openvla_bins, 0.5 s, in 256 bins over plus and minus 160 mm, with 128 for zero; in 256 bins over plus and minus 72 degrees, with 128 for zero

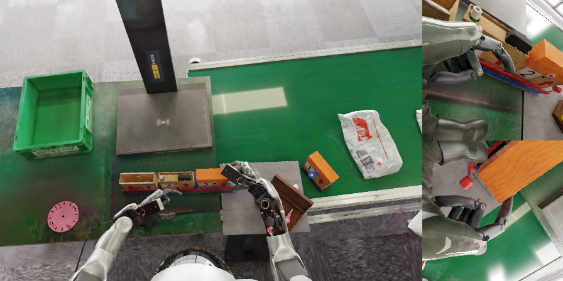R 76 142 1217, -70 31 64, -1 -90 43, 45, tips 23 108 121, 23 162 124, 2 108 56, -15 114 66, -36 110 60. L -140 255 1177, 90 38 22, -30 89 -33, 68, tips 22 -102 129, 23 -182 126, 2 -109 60, -15 -115 69, -37 -114 64. Camera 1300, -1 -43 -90

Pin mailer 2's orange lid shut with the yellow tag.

128 128 128 128 128 128 192 128 125 130 128 141 127 128 128 128 128 128 128 128 128 128 128 128 128 128 128 128 200 128 128 128 128 128 128 128 128 128 128 128 128 128 128 128
